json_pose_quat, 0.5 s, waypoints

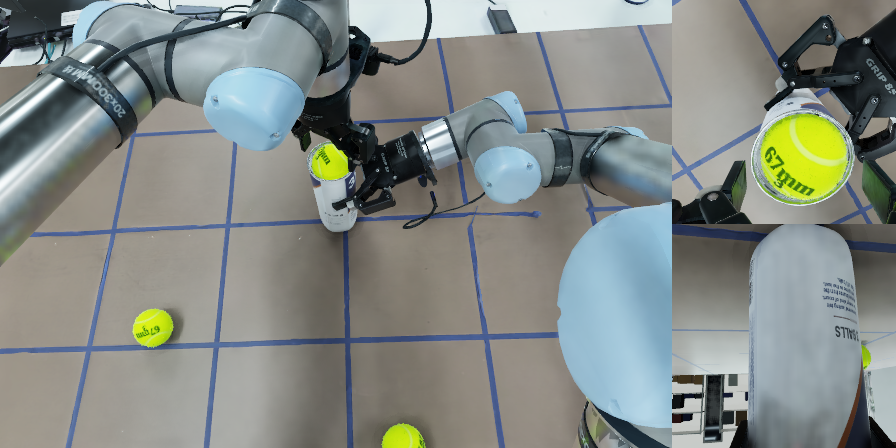R 557 14 130, -17 92 -34, -98 -18 0, 73. L 556 10 232, 0 0 -100, -49 -87 0, 79. Camera 187 -29 799, 41 5 -91, -2 -100 -6
{"right": {"position": [0.557, 0.014, 0.130], "rotation": [0.368, -0.628, 0.526, 0.440], "gripper": 0.073}, "left": {"position": [0.556, 0.010, 0.232], "rotation": [0.002, 0.967, -0.256, -0.001], "gripper": 0.079}}

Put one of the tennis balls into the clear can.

{"right": {"position": [0.555, 0.013, 0.126], "rotation": [0.364, -0.628, 0.527, 0.441], "gripper": 0.034}, "left": {"position": [0.556, 0.010, 0.256], "rotation": [0.003, 0.967, -0.256, -0.001], "gripper": 0.088}}
